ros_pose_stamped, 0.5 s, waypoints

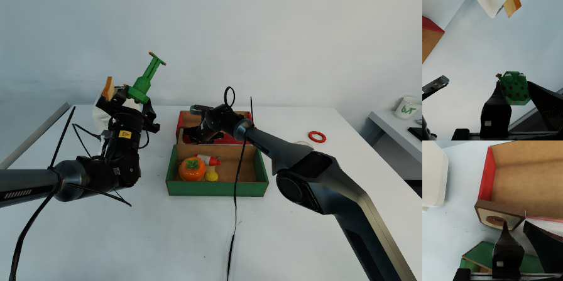R 516 66 51, 46 30 -83, 16 -95 -26, 35. L 433 218 277, 98 8 19, -19 70 69, 52. Camera 15 32 512, 73 -2 -68, -1 -100 2
right_pose: {position: {x: 0.5165, y: 0.0661, z: 0.0508}, orientation: {x: -0.956, y: -0.046, z: -0.249, w: 0.148}}
right_gripper: {position: 0.0350}
left_pose: {position: {x: 0.4333, y: 0.2178, z: 0.2774}, orientation: {x: 0.218, y: 0.596, z: 0.321, w: 0.703}}
left_gripper: {position: 0.0520}

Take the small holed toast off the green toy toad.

right_pose: {position: {x: 0.5242, y: 0.0699, z: 0.0411}, orientation: {x: -0.954, y: -0.048, z: -0.254, w: 0.151}}
right_gripper: {position: 0.0339}
left_pose: {position: {x: 0.4335, y: 0.2199, z: 0.2769}, orientation: {x: 0.219, y: 0.596, z: 0.321, w: 0.703}}
left_gripper: {position: 0.0116}
